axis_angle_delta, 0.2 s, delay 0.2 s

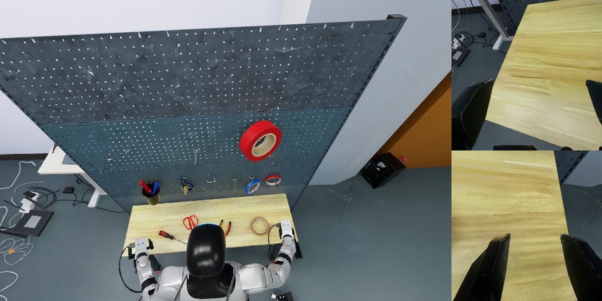R 279 -380 57, 74 -19 -64, -4 -97 23, 44. L 205 405 88, 75 46 -48, 34 -89 -32, 82. Camera -91 -58 1198, 63 0 -77, -1 -100 -1

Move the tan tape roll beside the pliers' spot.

right position: 0.3 7.0 0.4; rotation: 0.77 0.26 0.58 9.5; gripper: 4.2
